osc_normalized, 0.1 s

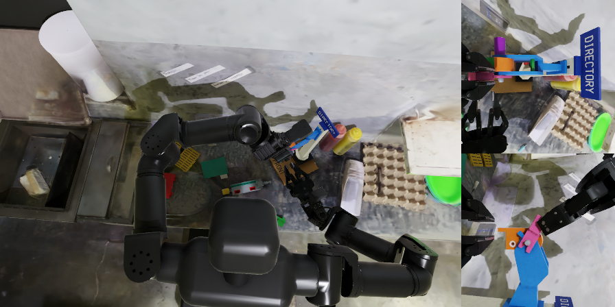R 374 -191 261, 87 50 -4, 50 -87 -1, 19. L 407 -163 353, 29 -45 -84, -86 -52 -1, 12. Camera 37 29 1284, 34 2 -94, 8 -100 1

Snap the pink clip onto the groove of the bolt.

[0.000, 0.000, 0.000, 0.000, 0.000, 0.000, 0.63, 0.004, -0.003, 0.002, 0.000, 0.000, 0.000, 0.54]
